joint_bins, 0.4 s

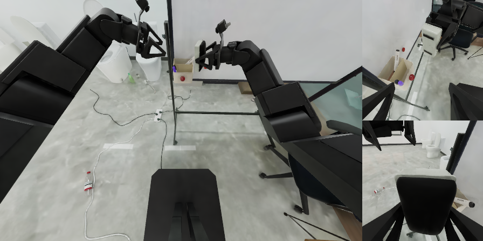R joints -48 19 24 -67 -52 52 42, 687 -59 1087, 36 89 -29, 93 -36 3, 54. L joints 64 -31 -47 64 75 -55 -51, 676 105 1131, 21 -85 -48, -97 -23 -2, 85. Torso joints 40. Base. Camera 218 26 1337, 50 0 -87, 0 -100 0

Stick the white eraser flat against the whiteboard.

142 125 114 97 153 74 133 125 112 112 144 130 112 135 151 216 128 128 128 128
